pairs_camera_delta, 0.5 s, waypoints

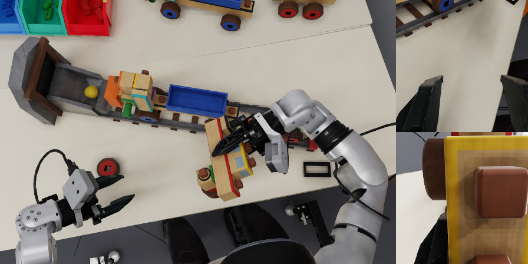R 43 47 641, -83 55 12, -44 -50 -75, 31. L -147 110 679, 79 -29 54, 55 71 -43, 43. Camera 822, 0 -23 -97

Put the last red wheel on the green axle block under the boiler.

R: grip=-31 | L: position x=-93 y=+18 z=+94 rotation rx=+7.6 ry=-17.8 rz=-23.6 grip=+1
